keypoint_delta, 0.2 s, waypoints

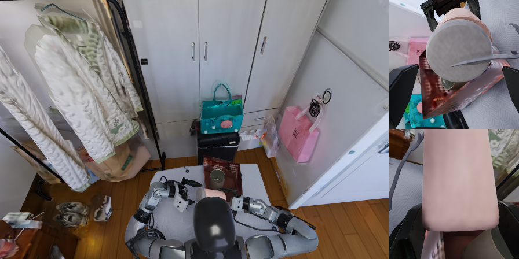R 102 894 339, -93 20 30, 18 -46 87, 62. L 1 842 335, 87 49 10, -38 77 -51, 81. Camera 1063, -1 77 63, 100 1 0

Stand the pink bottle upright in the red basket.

R500498500500495508499501495 L505497498499502494504494496
